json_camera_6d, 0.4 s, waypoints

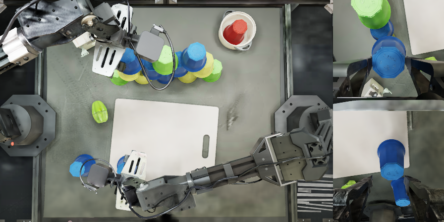R -121 176 730, -37 -6 93, -28 96 -5, 54. L -99 -139 608, 18 11 98, -29 96 -5, 50. Camera 850, 1 -5 -100
{"right": {"position": [-0.121, 0.176, 0.730], "rotation": [0.887, 0.278, 0.368, -0.279, 0.959, -0.053], "gripper": 0.054}, "left": {"position": [-0.099, -0.139, 0.608], "rotation": [0.941, 0.270, -0.205, -0.286, 0.957, -0.053], "gripper": 0.050}}

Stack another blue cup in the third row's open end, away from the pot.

{"right": {"position": [-0.126, 0.184, 0.729], "rotation": [0.882, 0.270, 0.387, -0.270, 0.961, -0.055], "gripper": 0.054}, "left": {"position": [-0.089, -0.141, 0.605], "rotation": [0.944, 0.253, -0.211, -0.269, 0.962, -0.050], "gripper": 0.036}}
